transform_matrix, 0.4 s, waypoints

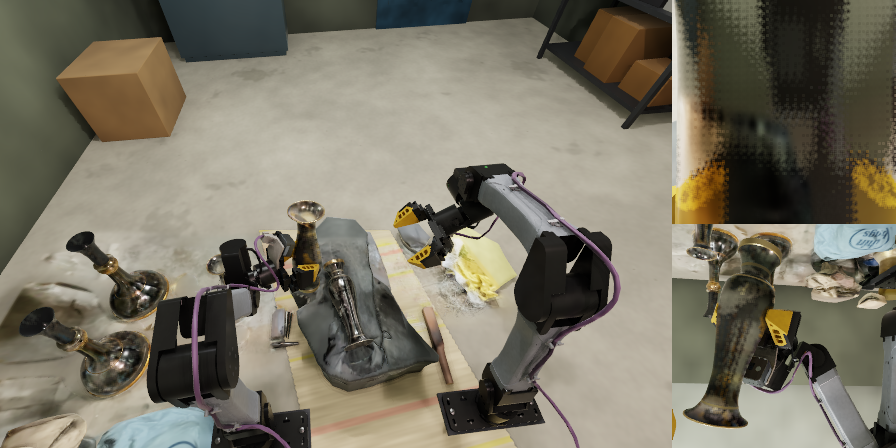R 315 -108 542, -7 86 -50, -99 -11 -5, 91. L 352 126 464, 43 -89 -18, -88 -45 15, 77. Camera -86 77 1118, 64 -4 -77, -10 -99 -3
right matrix: 0.096 -0.993 -0.068 0.315 -0.496 -0.107 0.862 -0.108 -0.863 -0.049 -0.503 0.542; gripper: 0.091
left matrix: 0.210 -0.879 0.429 0.352 -0.093 -0.455 -0.886 0.126 0.973 0.146 -0.177 0.464; gripper: 0.077

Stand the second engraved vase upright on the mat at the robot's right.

right matrix: 0.040 -0.995 -0.088 0.315 -0.469 -0.097 0.878 -0.106 -0.882 0.006 -0.471 0.541; gripper: 0.093
left matrix: 0.027 -0.992 0.125 0.311 -0.008 -0.125 -0.992 0.002 1.000 0.026 -0.011 0.494; gripper: 0.036
